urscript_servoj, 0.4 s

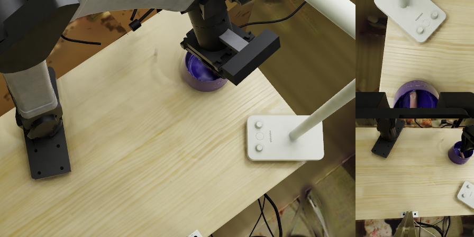R joints 13 100 65 -48 24 72, 316 44 43, 20 -36 -91, -87 -49 1, 22. Camera 197 -228 853, 5 21 -98, 98 -21 0
servoj([0.2312, 1.7537, 1.1401, -0.8399, 0.4106, 1.2596])
rq_move(180)

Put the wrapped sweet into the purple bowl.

servoj([0.2169, 1.7536, 1.1242, -0.8258, 0.4104, 1.2442])
rq_move(178)
